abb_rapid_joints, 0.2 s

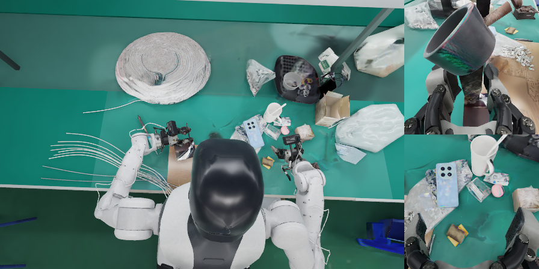R joints -119 -61 122 -134 -46 -14 50, 362 -353 192, 80 19 -57, 25 -97 2, 120. L joints 79 -58 -72 -90 72 -57 9, 396 104 160, 29 -95 -15, -96 -29 -1, 35. Camera 20 40 1330, 31 0 -95, 4 -100 1
T_ROB_R: MoveAbsJ [-119.0,-60.5,122.3,-133.5,-46.3,-14.1,49.8], vmax, fine, tool0;
T_ROB_R: g_MoveTo 120.2;
T_ROB_L: MoveAbsJ [79.1,-57.7,-72.0,-89.6,72.2,-57.2,9.0], vmax, fine, tool0;
T_ROB_L: g_MoveTo 35.1;

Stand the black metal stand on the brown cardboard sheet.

T_ROB_L: MoveAbsJ [69.6,-46.5,-53.7,-87.5,74.8,-57.3,23.4], vmax, fine, tool0;
T_ROB_L: g_MoveTo 0.0;
